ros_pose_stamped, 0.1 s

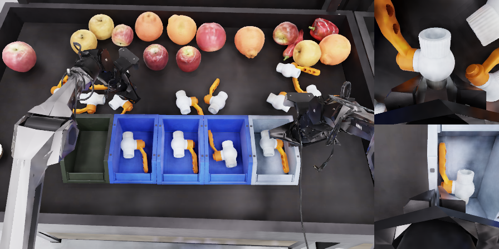R 364 -282 73, 14 0 -99, 1 100 0, 3. L 557 175 17, 22 -22 -95, 70 72 0, 28. Camera -3 1 845, 48 0 -88, 0 -100 1
right_pose: {position: {x: 0.3639, y: -0.2823, z: 0.0731}, orientation: {x: 0.003, y: 0.998, z: -0.001, w: 0.070}}
right_gripper: {position: 0.0026}
left_pose: {position: {x: 0.5573, y: 0.1750, z: 0.0170}, orientation: {x: 0.371, y: 0.915, z: -0.060, w: 0.144}}
left_gripper: {position: 0.0275}

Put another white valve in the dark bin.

right_pose: {position: {x: 0.3696, y: -0.2816, z: 0.0740}, orientation: {x: -0.001, y: 0.997, z: -0.002, w: 0.082}}
right_gripper: {position: 0.0000}
left_pose: {position: {x: 0.5781, y: 0.1758, z: 0.0472}, orientation: {x: 0.372, y: 0.911, z: -0.055, w: 0.170}}
left_gripper: {position: 0.0132}
